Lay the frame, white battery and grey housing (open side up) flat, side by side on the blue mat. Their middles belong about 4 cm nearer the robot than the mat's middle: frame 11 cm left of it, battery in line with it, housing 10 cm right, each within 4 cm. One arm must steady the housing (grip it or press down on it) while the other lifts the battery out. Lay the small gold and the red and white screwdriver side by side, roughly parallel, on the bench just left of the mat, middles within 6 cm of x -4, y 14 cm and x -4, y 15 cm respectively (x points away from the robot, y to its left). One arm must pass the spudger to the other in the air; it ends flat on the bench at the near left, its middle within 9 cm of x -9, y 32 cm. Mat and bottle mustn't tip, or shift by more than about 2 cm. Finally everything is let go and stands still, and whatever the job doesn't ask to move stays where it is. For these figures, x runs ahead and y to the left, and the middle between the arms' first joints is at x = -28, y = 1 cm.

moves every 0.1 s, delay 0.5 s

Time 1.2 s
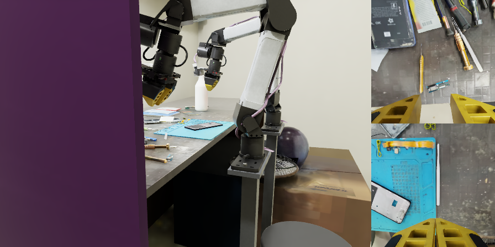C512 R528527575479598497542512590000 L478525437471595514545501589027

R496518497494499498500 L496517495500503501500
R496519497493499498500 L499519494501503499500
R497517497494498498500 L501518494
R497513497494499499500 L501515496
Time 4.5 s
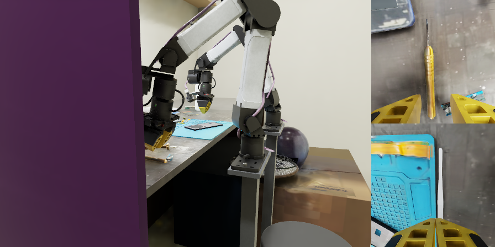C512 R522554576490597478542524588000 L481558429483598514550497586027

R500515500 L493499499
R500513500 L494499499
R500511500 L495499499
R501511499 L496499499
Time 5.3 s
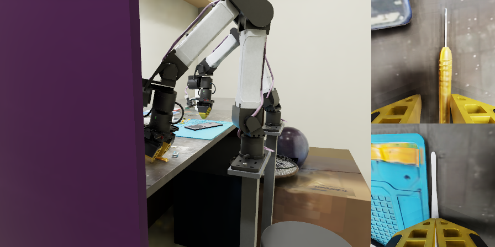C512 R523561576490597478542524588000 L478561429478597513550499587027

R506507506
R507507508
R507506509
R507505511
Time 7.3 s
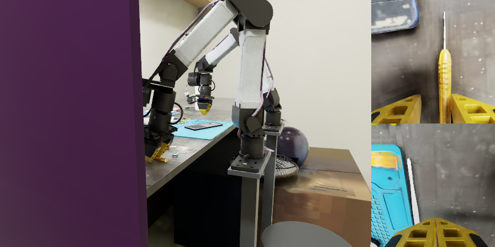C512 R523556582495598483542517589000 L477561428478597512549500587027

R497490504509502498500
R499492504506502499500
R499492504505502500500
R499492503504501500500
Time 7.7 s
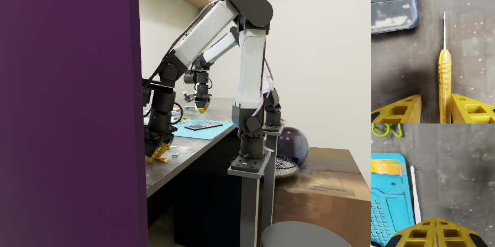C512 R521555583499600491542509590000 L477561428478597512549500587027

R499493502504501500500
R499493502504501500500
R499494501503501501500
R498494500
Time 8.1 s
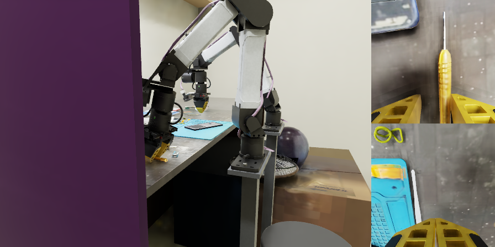C512 R520554583501600496543503590000 L477561428478597512549500587027

R498494501
R499495500
R499497500
hold
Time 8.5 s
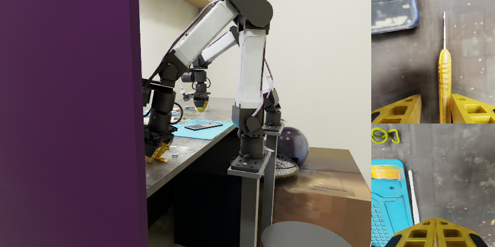C512 R520553584502600498543501590000 L477561428478597512549500587027

hold
hold
hold
R500502500500500500525 L501499500501500500474
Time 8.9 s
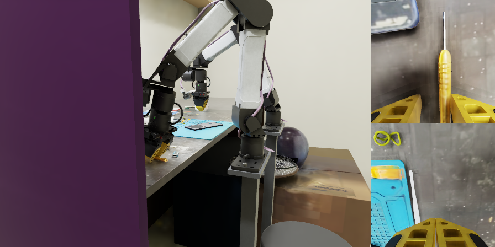C512 R520552584501600499544500590000 L477561428478597512549500587027

R500501500500500500525 L501499500501500500474
R500501500500500500518 L501500500501500500491
L500499501501501500492
L500499501501501501492
L500500501
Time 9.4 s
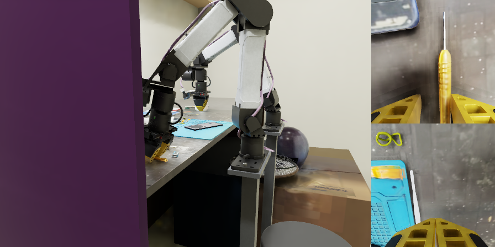C512 R520552584501600500544500590004 L477561428478597512549500587018

hold
R501504491495500502500 L500494500
R502507482489500505500 L500489500
R503510475483499507500 L500483500
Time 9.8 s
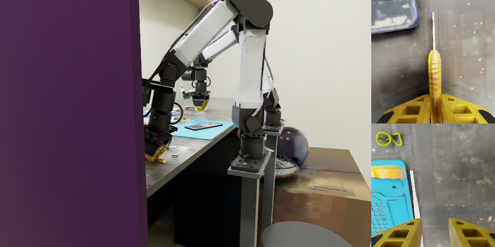C512 R520552584500600500544500590025 L477561428478597512549500587009

R502509473479499510500 L499479499
R499504481484499509500 L499483499
R499506486489500507500 L502487500
R498507488494499505500 L503489500
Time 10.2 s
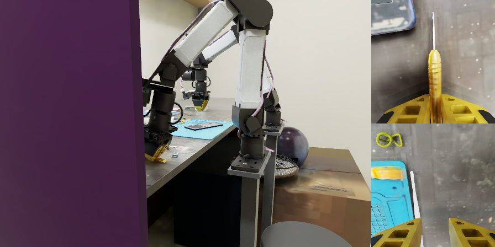C512 R520552583500600499544501590025 L477561429478597513550499587009

R500509488496499504500 L502489500
R500508491497499503500 L500488499
R498507494498500503500 L500488499
R497506496499500503500 L500488499
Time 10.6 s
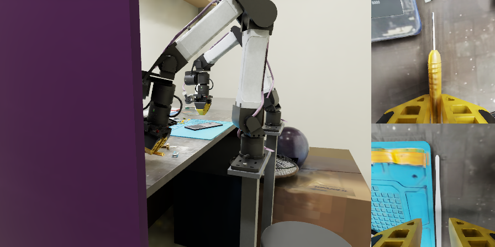C512 R521556576494598482544519588025 L477556429477596513550500587009

R498508496 L500488499
R498509496 L500488499
R498508497 L500489499
R498506497 L500492499
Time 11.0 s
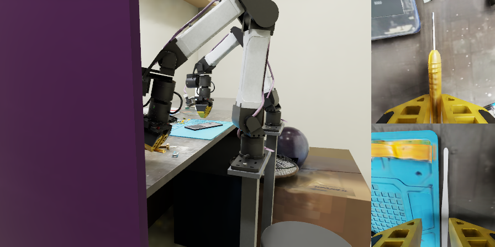C512 R522559574493598480543521588025 L477554429478597513550499587009

R499505497 L500494499
R500505496 L500495499
R500505496 L500495499
R500505496 L499495499
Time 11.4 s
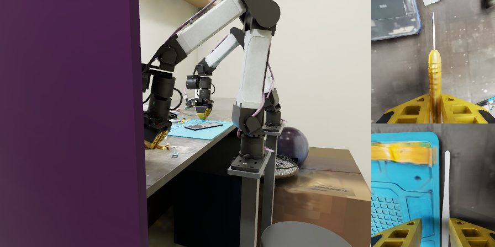C512 R522561574491598481543521588025 L477551429478597513550499587009

R500505496 L499496499
R501505496 L499497499
R501505496
R501505497
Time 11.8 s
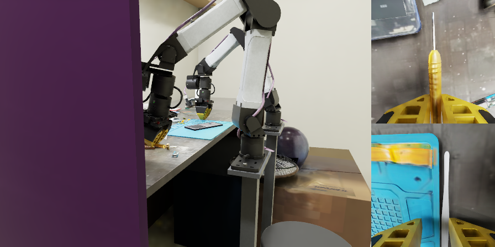C512 R522561574491598481543521588025 L477551429478597513550499587009

R502505497
R502505497
R502505497
R502505497
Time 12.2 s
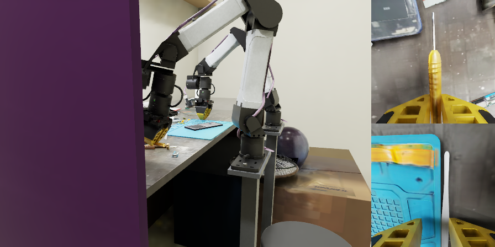C512 R521561573490598480543522588025 L477549429477596513550500587009

R501492499498500499522 L503500507
R501479501498499499522 L507500513
R501481504500499498512 L514500524500499499492
R502484506 L522503531500498498492
R504489505 L528507535499496496492
R505491505 L530509534499494495492
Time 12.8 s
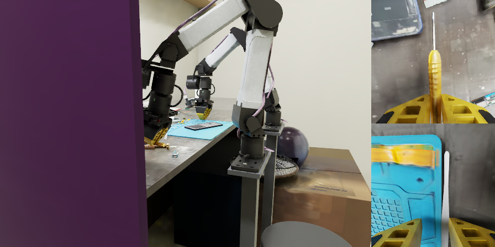C512 R521560572489597478542525587035 L477549429477596513550500587009

R504491505 L525509526499493496492
R503491506 L525509525498492496492
R502493505 L526508527498492496492
R501495504 L523508523498493496492
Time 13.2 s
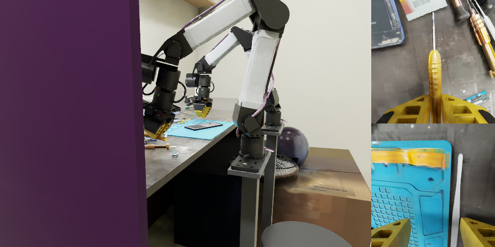C512 R520558572489597477542525587046 L480547438474596515552501585009

R501497502 L524508524498492497492
R500497501 L524509524497491497492
R499498501 L522509520497492497492
R499498501 L523509522497492497492
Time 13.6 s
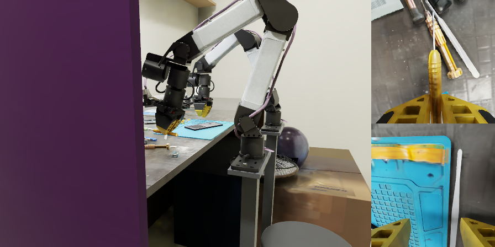C512 R520556573491597478542524587046 L487547450475596515552500585009

R499498501 L522509522497491498492
L519509520496491499492
R491499503 L520512522497491499492
R483499505 L518515524496490499492
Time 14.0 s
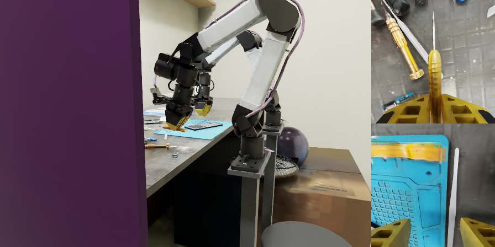C512 R521556573492597478542523588046 L494546462477596517553498585009

R483500504 L512514518496491500492
R479507504498502498500 L508515517498492501492
R478514500496502496500 L501514514499492503492
R476515499496501495500 L500516513499494503492
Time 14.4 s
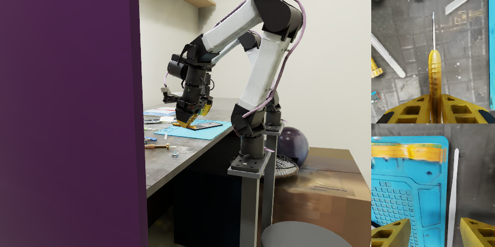C512 R521555573491597479542523588046 L500547470478596517551497586009

R479514498496501496500 L500518509498496503492
R484513498496502495500 L499519504498496503492
R487514497496502495500 L498519500498496503492
R490515496496502495500 L499519497497497502492
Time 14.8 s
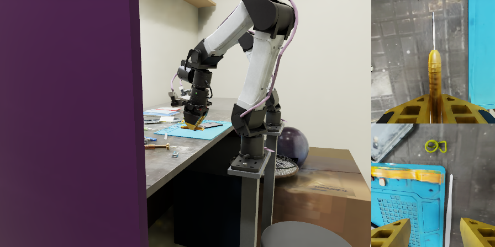C512 R514551577487597482541522589046 L506550476481597514548497588009

R493516495496501495500 L499517497497498502492
R495519495496501495500 L499517497497498502492
R495521495496501496500 L500518496496498502492
R495523495496501496500 L500520495496498502492
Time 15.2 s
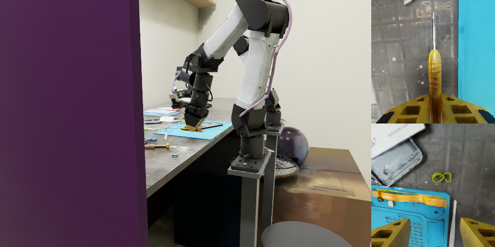C512 R505551579486597482541522589046 L507553480479597515545496589009

R495522495496501496500 L500519494496499502492
R495520495497501497500 L500515494496499502492
R497517495497501497500 L499512495496499502492
R497516494497501497500 L499510495496499502492
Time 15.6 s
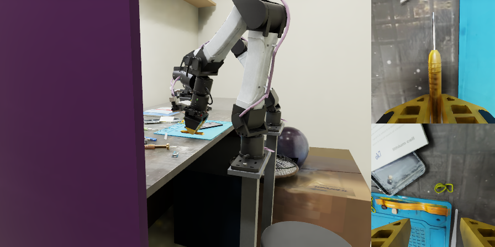C512 R503551580487597482541522589046 L507556481479597515544495589009

R498516495497501497500 L500510494496499502492
R498516495497501497500 L500510494496499502492
R498514495497501498500 L500510494496499502492
R498509497 L500509494497499501492
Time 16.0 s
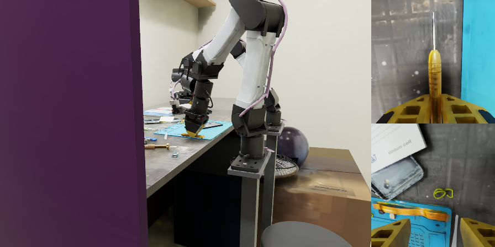C512 R502553580488597481541522588046 L507558481479597515544496590009

R498503499 L500505496
L499502498
hold
hold
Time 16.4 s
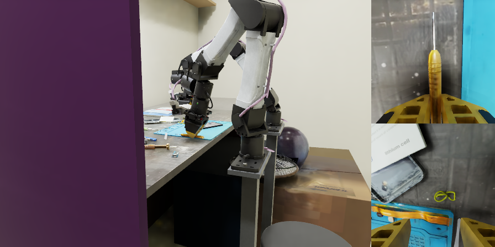C512 R502555579490597480542523588046 L507559481478597514544497590009

hold
hold
R502501499
R502501499
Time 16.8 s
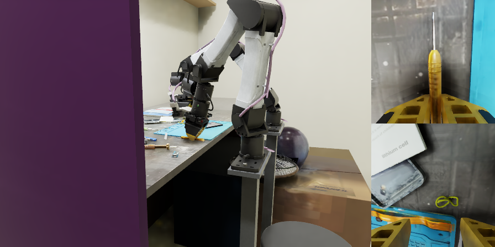C512 R501557579490597479542524587046 L507560480477597512544499590009

R502501499
hold
hold
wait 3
L501500500500500499514
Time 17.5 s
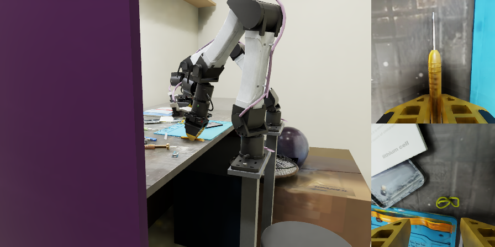C512 R502557579490597478542524587046 L507560480477597512544499590009

L501500500500500499513
L501500500500500500510
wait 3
R501502501 L500490500
R502505501 L500479500
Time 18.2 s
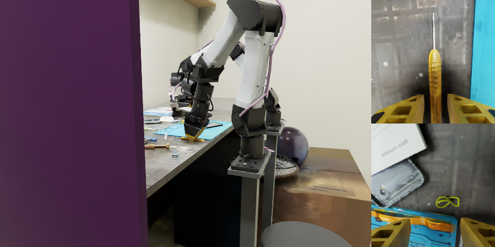C512 R502557578490597478543524587046 L507560480477597512544499590021

R503506501 L490468502500499499500
R502507502 L478459507
R501505503 L475462507501500499500
R499503504 L470475503499500498500
R499503503 L467488501496501496500
R499503503 L462494502496502495500
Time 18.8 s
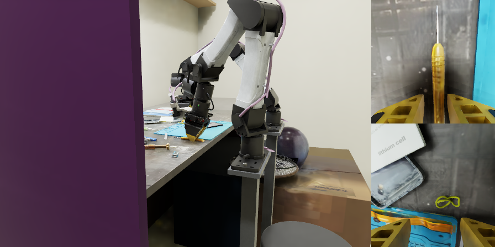C512 R503559578491597478543524587046 L507558479479597510544500590021

R500503503 L472494503498503497500
R501502503 L471493505499503498500
R502502502 L467494506499503497500
R502502502 L457495507499502497500
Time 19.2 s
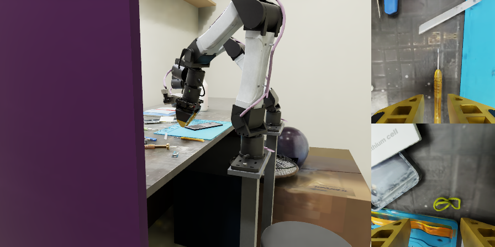C512 R503560578491597478543524587046 L497548482478597511540499592021

R502502501 L467496506
R504502501 L469496505500502498500
R506502500 L467496505499502497500
R507502499 L457496506499501496500
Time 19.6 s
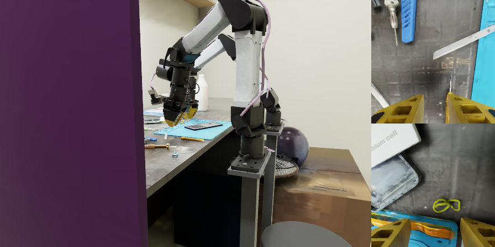C512 R503560578491597478543524587046 L487548483483598508540500592021

R507502498 L467497504
R509502497 L470497503499501497500
R512502497 L470498502498502496500
R513502496 L466498504498501497500
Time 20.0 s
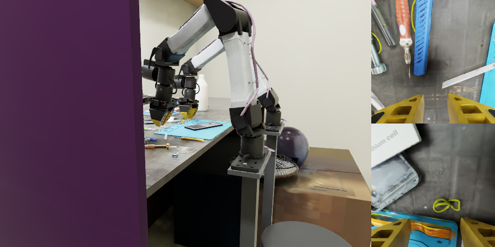C512 R503560578489597479542524587046 L475548485485599507539499592021

R517502497499500497500 L465499502499501497500
R519502498499500497500 L470499500498501496500
R523502501499500496500 L472498501498501496500
R525502505499500496500 L476499500498501496500
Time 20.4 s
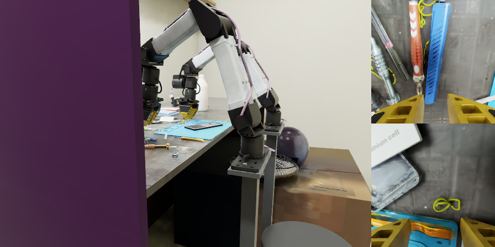C512 R503560578488597480542524588046 L463548487487599506538499592021

R526502509499500497500 L488500498498501496500
R527502510500499497500 L497500496499501496500
R526502511500499496500 L502500496499501497500
R525502511501499496500 L500499497
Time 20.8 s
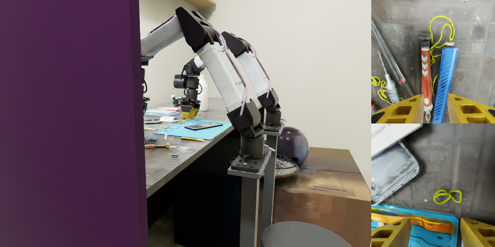C512 R506560577487597479542524588046 L450548489487599505537500593021

R520499508501499496500 L498499498
R517495506501499496500 L497498498
R513489504502499496500 L497499498
R511483503502499496500 L498500499
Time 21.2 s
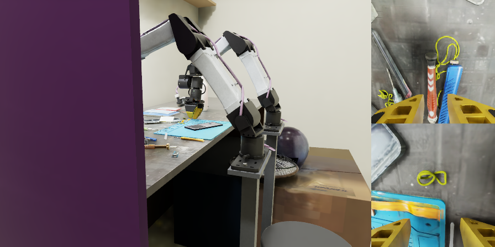C512 R510560579486596477542527587046 L448548489490599504537500593021

R515477502506503495500
R518473503510507495500
R515474504510507496500
R518480503510509495500
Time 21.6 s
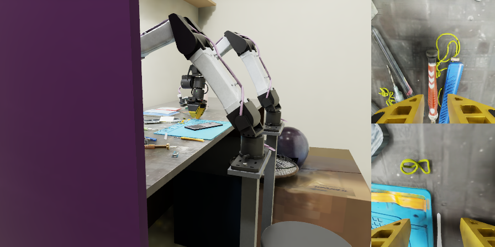C512 R513560580488597477543526587046 L447548488490599504538500593021

R517488501509510493500
R518491499509510493500
R514490501509508495500
R512489503509508496500
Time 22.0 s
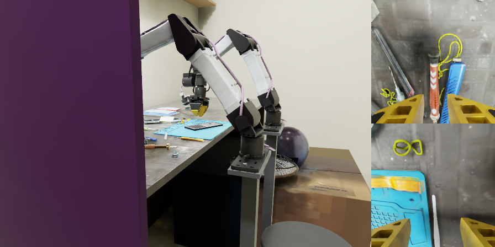C512 R518555580491598482547520586046 L447548488491600504538500592021

R510490504509507497500
R510491503509507497500
R510492503509507497500
R507491504508506498500
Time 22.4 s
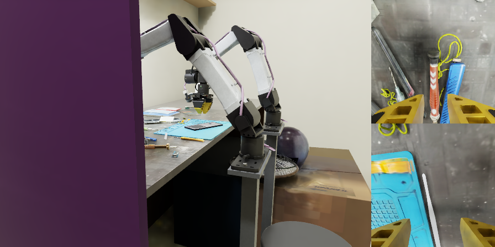C512 R522554579496599488554512583046 L447548488491600504538500592021

R504491505507504499500
R501492506506503500500
R501493505505502500500
R500493504504501501500
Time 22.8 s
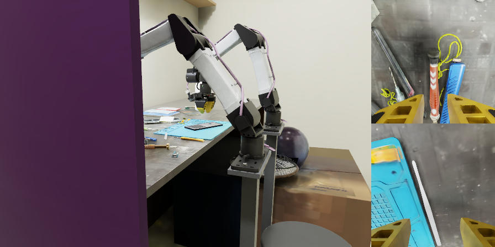C512 R526553578500600494560505580046 L447548488491600504538500592021

R500493504504501501500
R500493503503500501500
R499495503
R500498501
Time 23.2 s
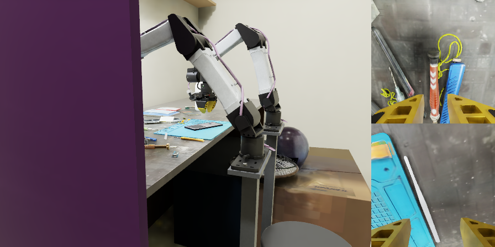C512 R527553579501600496563502578046 L447548488491600504538500592021

hold
hold
hold
R490503500498494502464 L501508499
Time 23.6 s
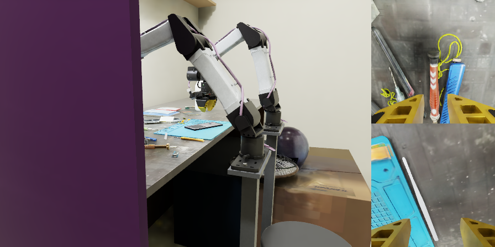C512 R527551579501600499563500578046 L447548488491600504538500592021

R482506499495488503464 L502517498500501499500
R473510499493483505481 L503526497
R468516498491480505500 L504532497
R475520496491482503500 L502531498
